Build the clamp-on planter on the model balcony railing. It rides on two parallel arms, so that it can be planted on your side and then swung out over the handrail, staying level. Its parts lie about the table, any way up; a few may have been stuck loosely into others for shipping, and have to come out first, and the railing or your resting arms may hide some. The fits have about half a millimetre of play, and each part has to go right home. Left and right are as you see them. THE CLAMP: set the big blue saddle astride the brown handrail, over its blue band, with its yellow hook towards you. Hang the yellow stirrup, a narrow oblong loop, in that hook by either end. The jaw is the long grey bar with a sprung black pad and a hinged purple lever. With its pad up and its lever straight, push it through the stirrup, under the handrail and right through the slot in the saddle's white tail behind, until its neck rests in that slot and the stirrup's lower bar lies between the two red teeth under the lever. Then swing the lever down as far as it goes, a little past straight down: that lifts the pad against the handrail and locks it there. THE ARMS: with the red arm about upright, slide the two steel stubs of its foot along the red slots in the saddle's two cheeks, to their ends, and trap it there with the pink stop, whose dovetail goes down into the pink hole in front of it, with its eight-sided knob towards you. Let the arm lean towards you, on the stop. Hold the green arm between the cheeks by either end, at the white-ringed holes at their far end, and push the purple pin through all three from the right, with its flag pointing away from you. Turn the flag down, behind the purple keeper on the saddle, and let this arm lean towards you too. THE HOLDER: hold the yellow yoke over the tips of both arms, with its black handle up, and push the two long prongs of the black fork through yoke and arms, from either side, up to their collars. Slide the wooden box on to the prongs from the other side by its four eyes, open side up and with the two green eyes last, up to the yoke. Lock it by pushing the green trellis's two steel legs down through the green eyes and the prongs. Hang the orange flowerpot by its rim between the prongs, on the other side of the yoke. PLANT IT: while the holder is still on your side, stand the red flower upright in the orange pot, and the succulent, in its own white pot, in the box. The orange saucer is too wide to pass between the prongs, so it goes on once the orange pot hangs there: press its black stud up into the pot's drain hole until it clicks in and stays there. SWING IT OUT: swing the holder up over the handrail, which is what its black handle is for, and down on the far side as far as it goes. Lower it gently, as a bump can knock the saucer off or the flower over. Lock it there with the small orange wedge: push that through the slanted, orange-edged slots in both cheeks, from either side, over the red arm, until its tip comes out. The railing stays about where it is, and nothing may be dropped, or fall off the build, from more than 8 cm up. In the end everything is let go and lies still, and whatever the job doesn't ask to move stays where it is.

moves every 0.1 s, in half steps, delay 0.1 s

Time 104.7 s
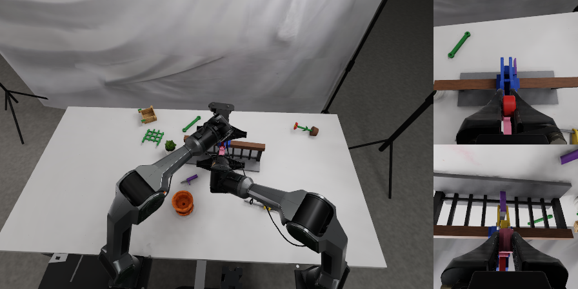C555 R506696369503570572400498505017 L505674382505582557599502487009

R498512500
R498506500
R498504498
hold
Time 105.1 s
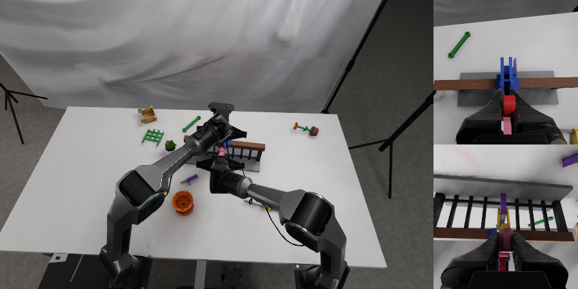C555 R506697369503570571400499505017 L505674382505582557599502487009

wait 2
R500502500498500502514
R500502500498500502514
R500502500498500500510
hold
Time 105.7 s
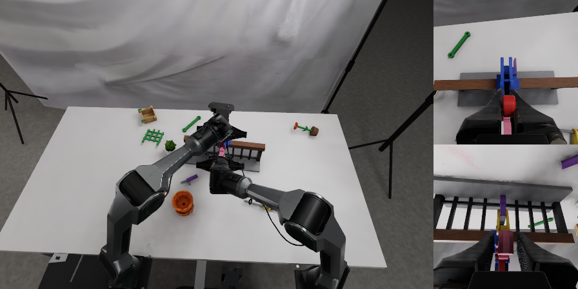C555 R506698368503571571400499505029 L506674382505582557599502487009

R502496500
R502494502
R501480486
R501464469
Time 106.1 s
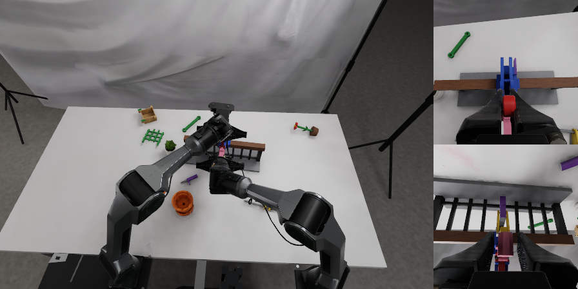C555 R506698368503571570400499505030 L506674382505582557599502487009

R511452453498508508500
R526448440493518511500
R555464437483540523500
R578480438472560533500
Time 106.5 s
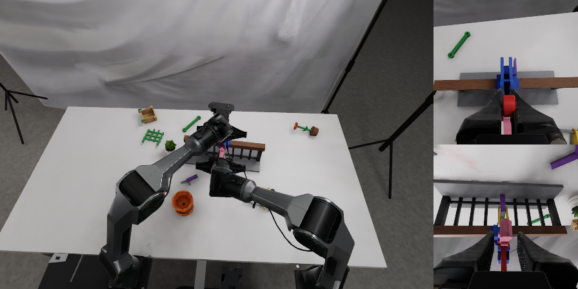C555 R507691362502572569401494509030 L506674382505582557599502487009

R590494436464572539500
R595500435462576543500
R587504432462576543500
R578504427462574543500
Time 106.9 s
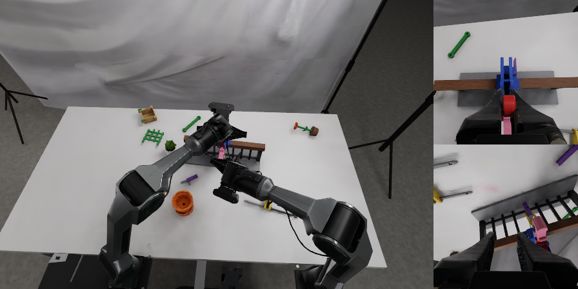C555 R519690351508585552414479547030 L506674382505582557599502487009

R568504427461574545500
R559504429461574545500
R548502433463574547500
R538500439465574547500
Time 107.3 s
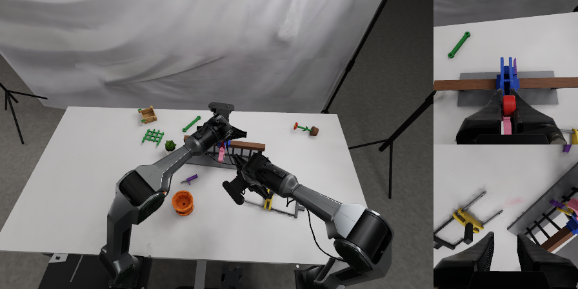C555 R528690339503595531447475581030 L506674382505582557599502487009

R528496447466572550500
R522494456468572550500
R514490466472574553500
R510486474474574553500
